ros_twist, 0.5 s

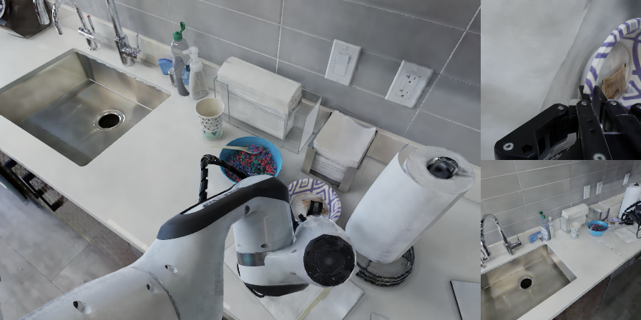R 663 -387 39, 53 21 -82, 76 30 57, 10. Camera 290 -451 724, 51 36 -78, 58 -81 0

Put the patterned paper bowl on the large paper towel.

twist: {linear: {x: -0.138, y: 0.007, z: 0.016}, angular: {x: 0.00, y: 0.00, z: 0.00}}
gripper: {position: 0.000}
